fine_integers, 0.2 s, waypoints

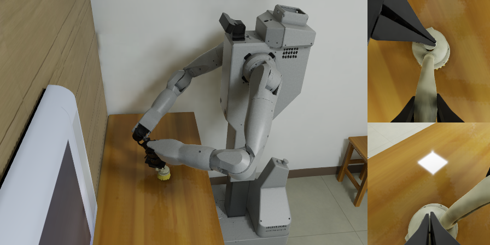R 481 131 86, -59 60 -54, 72 70 0, 2. L 509 201 125, -10 -41 -91, -92 39 -8, 22. Camera 536 1577 1343, -10 -82 -56, -99 12 0
48075,13077,8593,-8527,-20044,-4590,192,50936,20063,12515,15259,-23462,4222,2236

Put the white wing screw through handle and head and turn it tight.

48067,13726,8603,-8250,-20138,-4440,0,50937,20650,12381,15387,-23335,3986,0
